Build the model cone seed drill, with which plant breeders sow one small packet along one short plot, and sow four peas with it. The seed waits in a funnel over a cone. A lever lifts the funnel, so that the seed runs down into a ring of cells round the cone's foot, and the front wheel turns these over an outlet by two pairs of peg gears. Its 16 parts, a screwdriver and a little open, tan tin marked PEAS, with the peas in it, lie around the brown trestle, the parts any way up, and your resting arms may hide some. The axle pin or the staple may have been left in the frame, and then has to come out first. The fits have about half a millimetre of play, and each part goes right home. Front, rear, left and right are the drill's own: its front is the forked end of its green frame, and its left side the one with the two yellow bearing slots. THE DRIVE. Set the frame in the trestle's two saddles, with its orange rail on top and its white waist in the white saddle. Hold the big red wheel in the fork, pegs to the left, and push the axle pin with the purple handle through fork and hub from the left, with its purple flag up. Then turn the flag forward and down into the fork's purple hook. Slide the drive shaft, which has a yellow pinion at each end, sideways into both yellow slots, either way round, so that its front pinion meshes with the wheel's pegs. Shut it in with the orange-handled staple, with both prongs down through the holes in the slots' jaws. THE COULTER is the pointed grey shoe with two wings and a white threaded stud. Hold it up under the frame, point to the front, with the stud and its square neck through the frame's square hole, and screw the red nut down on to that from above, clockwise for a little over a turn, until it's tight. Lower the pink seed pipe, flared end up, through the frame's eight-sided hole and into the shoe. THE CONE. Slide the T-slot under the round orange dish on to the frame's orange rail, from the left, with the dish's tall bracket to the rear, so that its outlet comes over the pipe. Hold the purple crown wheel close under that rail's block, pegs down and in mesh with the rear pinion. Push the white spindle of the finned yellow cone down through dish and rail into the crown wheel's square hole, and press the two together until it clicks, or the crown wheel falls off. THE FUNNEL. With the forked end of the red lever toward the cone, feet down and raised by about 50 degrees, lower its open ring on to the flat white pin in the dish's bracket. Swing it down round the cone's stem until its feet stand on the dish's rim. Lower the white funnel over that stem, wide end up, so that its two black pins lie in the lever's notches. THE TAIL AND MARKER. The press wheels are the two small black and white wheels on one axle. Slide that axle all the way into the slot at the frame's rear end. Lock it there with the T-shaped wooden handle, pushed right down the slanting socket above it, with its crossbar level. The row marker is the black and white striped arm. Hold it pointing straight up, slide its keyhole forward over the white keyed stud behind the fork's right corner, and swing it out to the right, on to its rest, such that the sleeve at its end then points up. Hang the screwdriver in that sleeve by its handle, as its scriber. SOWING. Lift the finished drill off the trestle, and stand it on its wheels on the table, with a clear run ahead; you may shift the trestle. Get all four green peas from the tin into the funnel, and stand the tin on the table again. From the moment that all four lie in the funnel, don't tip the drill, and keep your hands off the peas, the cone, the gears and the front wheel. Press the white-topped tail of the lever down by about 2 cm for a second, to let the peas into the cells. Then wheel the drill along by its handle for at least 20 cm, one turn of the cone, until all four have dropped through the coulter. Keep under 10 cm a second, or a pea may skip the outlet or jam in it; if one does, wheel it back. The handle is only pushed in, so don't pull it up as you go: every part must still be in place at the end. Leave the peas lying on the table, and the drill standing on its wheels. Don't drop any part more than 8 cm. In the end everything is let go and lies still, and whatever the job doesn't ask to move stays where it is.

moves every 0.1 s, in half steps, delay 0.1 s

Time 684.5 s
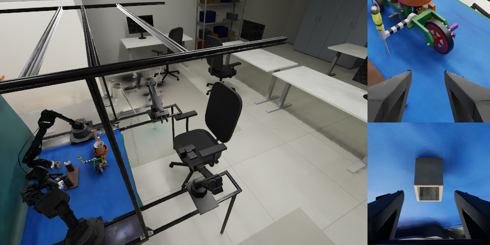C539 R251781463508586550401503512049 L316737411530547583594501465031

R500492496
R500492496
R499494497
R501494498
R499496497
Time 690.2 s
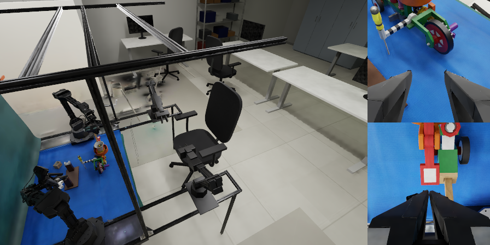C539 R326748514500600501408500461000 L316737411530547583594501465031

R504510497499498497500
R507522494497498496500
R504532495
R498536499500500500500
R497526501
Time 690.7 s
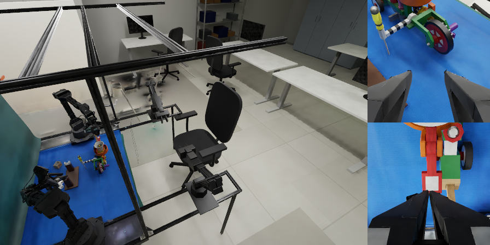C539 R327752514501600500408501461000 L316737411530547583594501465031

R498518499
R498518499
R498518499
R498518499
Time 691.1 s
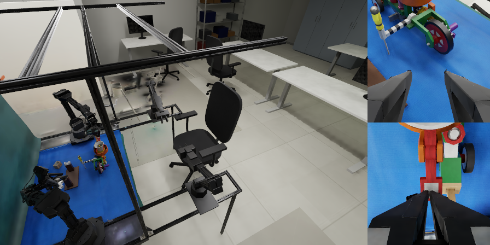C539 R327756514501600500408501461000 L316737411530547583594501465031

R498518499
R498518499
R498512499
R497510501501500503500
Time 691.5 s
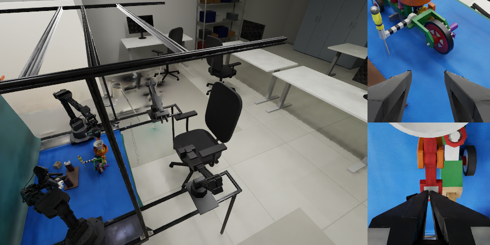C539 R327759514501600500408501461000 L316737411530547583594501465031

R496512500
R497510501
R497504501
hold
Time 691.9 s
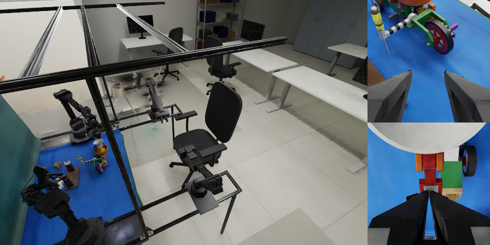C539 R326760514500600501408500461000 L316737411530547583594501465031

hold
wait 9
R497494501
R497490501502500501500
R497484501
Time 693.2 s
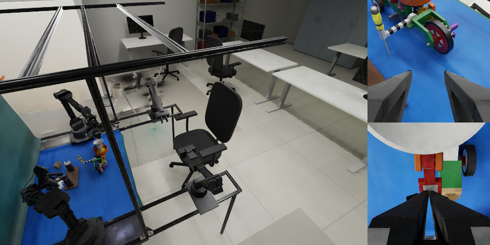C539 R326760514499600501408500461000 L316737411530547583594501465031

R501478498
R504474495
R507472494
R501466498498500499500
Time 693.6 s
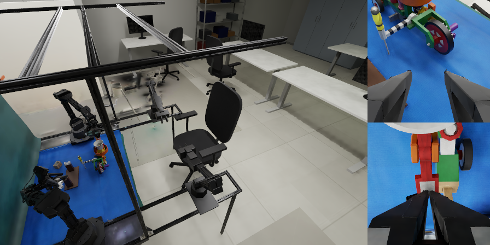C539 R325758515497600502408498461000 L316737411530547583594501465031

R497460501501500503500
R485456508507500503514
R476456513512500503506
R467470524517500501526
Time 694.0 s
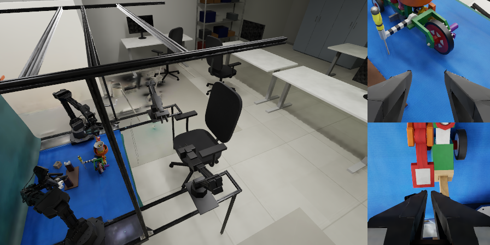C539 R322753517494600506408497460008 L316737411530547583594501465031

R462486529520502500523
R463498531519502502515
R475502519514502502500
R482508516510500502500
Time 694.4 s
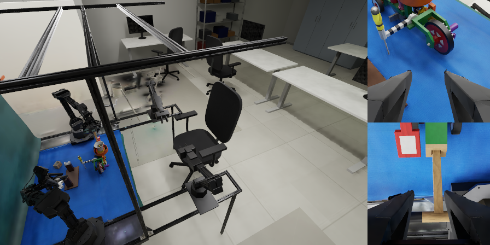C539 R317751522493599515408500461029 L316737411530547583594501465031

R482514514510500502500
R483514512507500503500
R486512511507502503500
R489510510505502503500
